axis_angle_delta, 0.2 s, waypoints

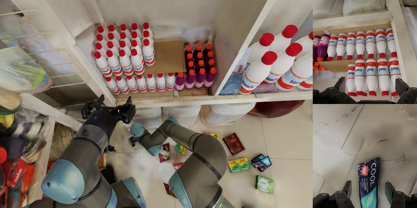R 356 297 42, 0 0 -100, 84 54 0, 61. L 375 307 731, 84 0 -54, -1 100 -1, 88. Camera 166 111 1253, 36 11 -93, 13 -99 -7

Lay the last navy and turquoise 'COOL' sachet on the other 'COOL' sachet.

right position: -0.1 0.4 -1.1; rotation: -0.06 0.04 1.00 0.6; gripper: 6.1
